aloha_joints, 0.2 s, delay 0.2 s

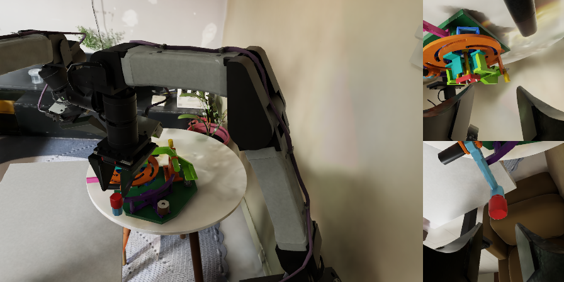R joints 54 119 110 -81 1 87, 206 28 133, 0 -1 -100, -54 -84 1, 41. L joints -18 134 127 -72 28 -82, 429 51 138, 1 -49 -87, 88 -42 25, 55. Camera -269 -20 560, 80 -24 -55, -21 -97 11
[-0.322, 2.343, 2.211, -1.253, 0.484, -1.435, 0.64, 0.939, 2.076, 1.913, -1.420, 0.011, 1.511, 0.48]

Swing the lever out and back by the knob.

[-0.308, 2.467, 2.306, -1.292, 0.467, -1.685, 0.64, 0.939, 2.076, 1.913, -1.420, 0.011, 1.511, 0.49]
